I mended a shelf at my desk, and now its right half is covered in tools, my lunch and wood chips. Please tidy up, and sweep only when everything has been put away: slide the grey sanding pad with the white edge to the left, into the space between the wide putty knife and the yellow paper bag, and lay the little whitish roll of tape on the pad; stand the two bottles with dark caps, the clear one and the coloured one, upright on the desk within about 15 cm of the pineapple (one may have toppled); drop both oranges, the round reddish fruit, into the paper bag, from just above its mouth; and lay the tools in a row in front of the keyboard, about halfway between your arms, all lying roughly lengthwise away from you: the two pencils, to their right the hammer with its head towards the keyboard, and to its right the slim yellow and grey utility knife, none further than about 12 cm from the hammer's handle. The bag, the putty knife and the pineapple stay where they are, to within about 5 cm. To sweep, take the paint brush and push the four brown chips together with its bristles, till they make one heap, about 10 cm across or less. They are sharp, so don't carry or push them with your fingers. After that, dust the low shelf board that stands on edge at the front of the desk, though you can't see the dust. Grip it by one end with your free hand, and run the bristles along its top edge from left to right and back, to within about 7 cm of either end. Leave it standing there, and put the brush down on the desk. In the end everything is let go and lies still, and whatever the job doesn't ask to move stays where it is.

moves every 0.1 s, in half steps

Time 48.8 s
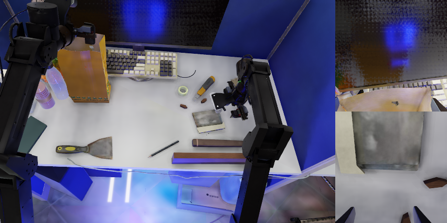C559 R583690370501600501482499598056 L441623399510542590599499489087

L502492498
L502492498
L502494498
L502494498
L502494498
L502494498
L502494498
L502494498
L502494498
L502494498
L500496498
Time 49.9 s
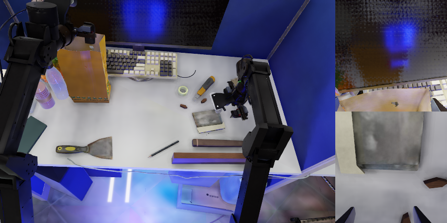C559 R583690370501600501482499598056 L441622399511541591599499489087

L500496500
hold
hold
L500506500
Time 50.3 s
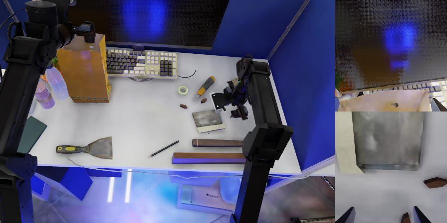C559 R583690370501600501482499598056 L441621399511540591599499489087

L500506500
L500504500
hold
hold
R498512498 L499506486498502502500
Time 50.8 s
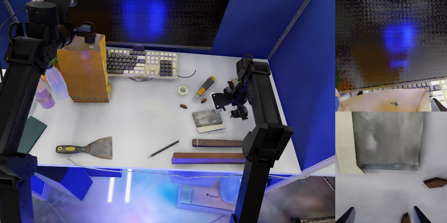C559 R583691370501600500482500598056 L441622398511541590599499488087

R498522498 L496512472496502502500
R500544500 L488508435
R500556504 L479498407504504498500
R488554503 L468504390508508498489
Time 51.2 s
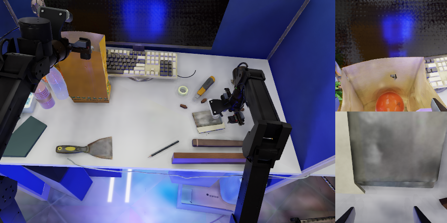C559 R583701368501600498481502598056 L439626384513545589599499486085

R476542505506502502500 L458516387510510499489
R456516505506502506500 L456542389508510500487
R442500503503504510500 L460554392508512500493
R432492500501504514500 L462558396510512501490
